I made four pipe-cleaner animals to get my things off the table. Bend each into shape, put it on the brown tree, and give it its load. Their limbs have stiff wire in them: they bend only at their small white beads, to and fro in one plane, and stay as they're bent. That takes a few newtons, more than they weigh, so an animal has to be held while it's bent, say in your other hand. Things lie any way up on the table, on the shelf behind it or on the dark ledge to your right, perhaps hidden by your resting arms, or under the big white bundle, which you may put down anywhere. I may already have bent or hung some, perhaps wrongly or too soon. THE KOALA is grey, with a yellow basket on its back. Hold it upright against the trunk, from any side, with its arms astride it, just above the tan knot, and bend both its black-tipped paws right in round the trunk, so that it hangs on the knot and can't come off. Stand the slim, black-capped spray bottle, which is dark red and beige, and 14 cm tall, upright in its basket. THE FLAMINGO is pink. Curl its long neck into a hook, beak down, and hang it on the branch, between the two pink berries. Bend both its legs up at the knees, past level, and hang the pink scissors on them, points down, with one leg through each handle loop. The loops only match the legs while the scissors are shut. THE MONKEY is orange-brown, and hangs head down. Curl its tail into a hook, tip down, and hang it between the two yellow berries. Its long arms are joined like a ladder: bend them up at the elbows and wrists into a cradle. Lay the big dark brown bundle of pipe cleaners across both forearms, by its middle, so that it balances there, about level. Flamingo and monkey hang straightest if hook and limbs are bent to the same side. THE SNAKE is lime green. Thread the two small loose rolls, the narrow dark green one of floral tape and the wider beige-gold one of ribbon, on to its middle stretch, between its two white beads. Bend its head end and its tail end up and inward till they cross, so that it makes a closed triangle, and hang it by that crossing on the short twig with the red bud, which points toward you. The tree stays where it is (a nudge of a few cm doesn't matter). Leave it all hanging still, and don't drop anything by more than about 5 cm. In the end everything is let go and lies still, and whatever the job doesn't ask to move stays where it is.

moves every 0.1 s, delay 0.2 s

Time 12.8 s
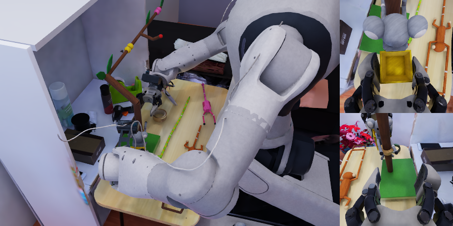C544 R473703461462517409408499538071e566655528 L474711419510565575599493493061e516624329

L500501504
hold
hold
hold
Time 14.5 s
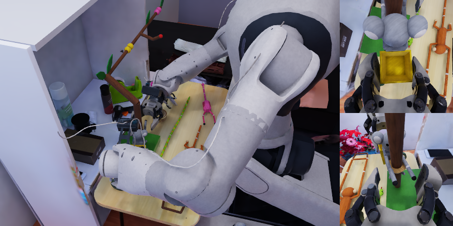C544 R474704444461516409408501540072e565657523 L474711421510565575599493492061e515624330

R513501502500499500481
R510501497500499499485
R506501492500499499494
R505501489500499500492e498498502
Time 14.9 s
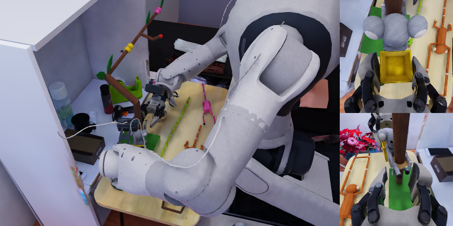C544 R477703446461516409408500540043e567657526 L474711421510565575599493492061e515624330

R506500488500499500494e497497503
R506500491
R504500494
R503500496
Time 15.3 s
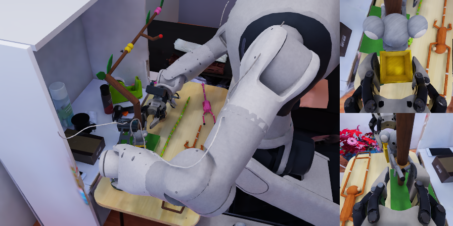C544 R478704444461516409408500540035e567656527 L474711421510565575599493492061e515624330

R503500496
R502499502
R501497509
R499495515
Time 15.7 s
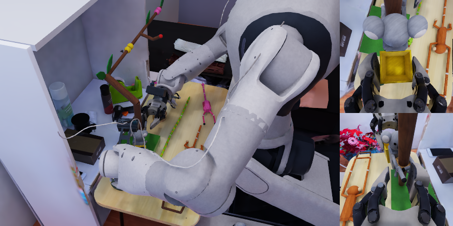C544 R478703444461516409408501539035e567656528 L474711421510565575599493492061e515624330

R496494517
R489495511
R483498505
R480498502
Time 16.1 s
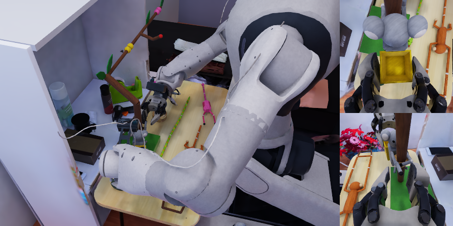C544 R478702448462516409408501538034e566654529 L474711421510565575599493492061e515624330

R480499502e480492494
R484499499e483493496
R488498496
R493498493
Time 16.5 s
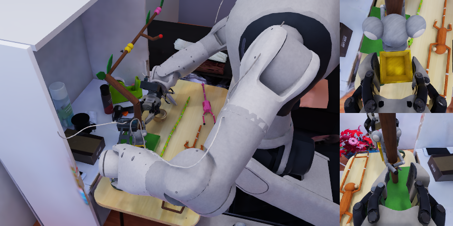C544 R472702449463516409408502538035e561653527 L474711421510565575599493493061e515624330

R494498491
R496498493
R498498496
R499498498
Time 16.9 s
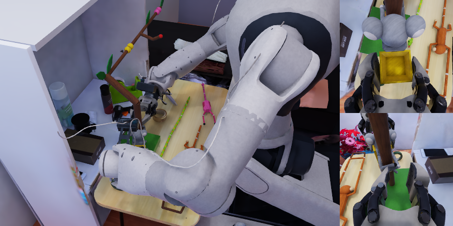C544 R469702447462517409408501539034e558652526 L474711421510565575599493492061e515624330

R499499499
R503497508
R507496515
R507497520
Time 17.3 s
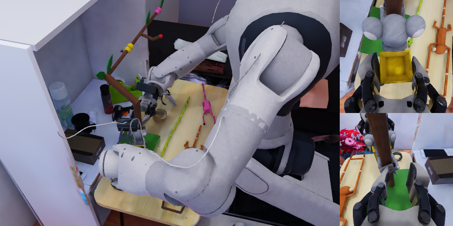C544 R469702447462516409408501539034e558652526 L474711421510565575599493492061e515624330

R504499512e501493512
R503499510e500492511
R505500510
R504500511
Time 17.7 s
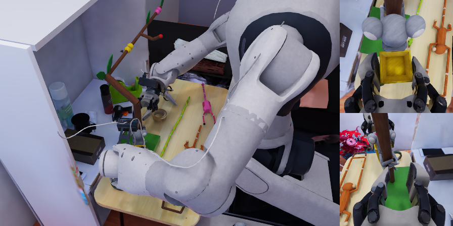C544 R471700452462516409408501539034e560651530 L474711421510565575599493492061e515624330

R504499509
R503499508
R503500509
R503500508
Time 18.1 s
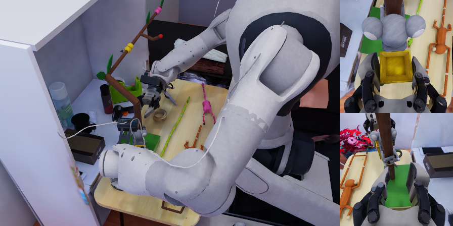C544 R472700455462516409408501539034e561649533 L474711421510565575599493492061e515624330

R503500508e499493508
R502500505e498493506
R501502503
hold
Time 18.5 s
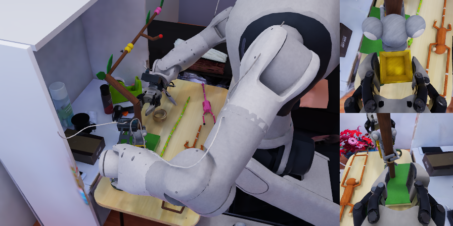C544 R473699457462516409408501539034e561648534 L474711421510565575599493492061e515624330

hold
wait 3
L500502499
L500503499
L500503500
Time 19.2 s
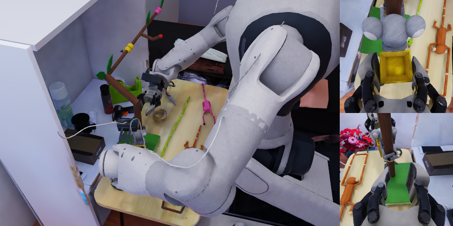C544 R473700458462516409408501539034e561647535 L474711421510565575599493492061e515625330

L500503500
L500503499
L500503499
L500503500500499500516
L500503500500499500516
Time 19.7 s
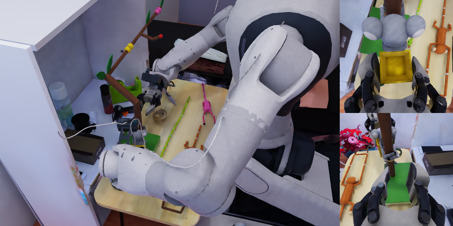C544 R473700458462516409408501539034e561647535 L474711421511565575599493492061e515625331

L500502499500499500514
L496503494
L496503494
L497502495
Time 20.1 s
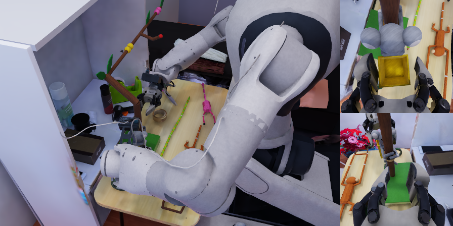C544 R473700458462516409408501539034e561647535 L475711423511564576599493492075e515625331

L498501497
L499501498
hold
hold
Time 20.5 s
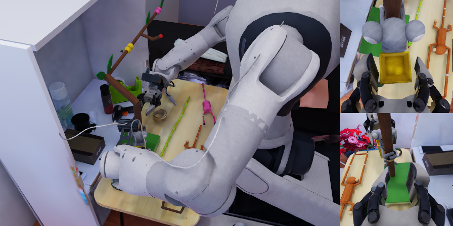C544 R473700458462516409408501539034e561647535 L475712422510564576599493493075e515625330

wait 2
L498490489
L497480478
L495474472
L497474474
R494500507502508498531 L500484483502498501500
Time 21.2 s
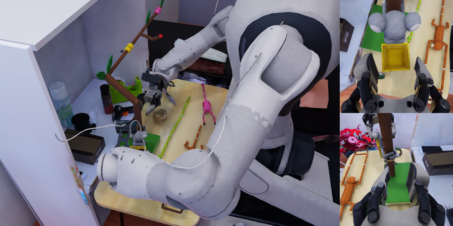C544 R473700458462516409408501539034e561647535 L474707415510565576600493493075e517621327

R488501515503515496531 L503494491503496502500
R489500517503517496521 L508500495504495501500
R489499515503518496500 L507501494504495501500
R489499515502518496500 L507501494505495501500
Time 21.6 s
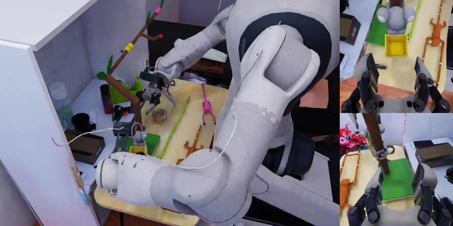C544 R469701463450521416415502552062e565647538 L473702409505563578600495497075e520615321

R489499514502517496500 L507501494505494502500
R488500515502517496500 L508501493504494501500
R488499515501518496500 L509501494504495501500
R488500515501518497500 L508501494504495501500
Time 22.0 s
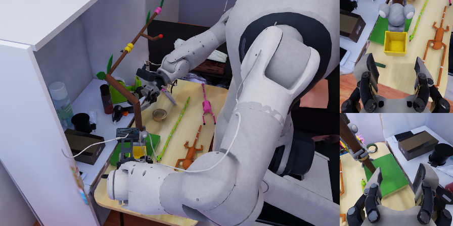C544 R464701470431528434432503573065e572648541 L475702406496557582600498506075e523613318

R489500515501518497500 L509502494504495500500
R488500515501518497500 L508502494505495500500
R488499513501518498500 L508502494505495501500
R488499513500518498500 L508502492504495501500
